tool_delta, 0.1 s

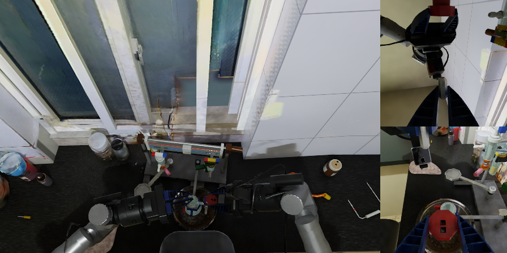R 63 1078 258, -86 49 9, 10 0 100, 38. L -21 983 245, 97 -9 21, -21 5 98, 11. Camera 1316, -1 89 45, 100 2 0

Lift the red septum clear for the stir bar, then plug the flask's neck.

R498500500500500500462 L509502502500502500489
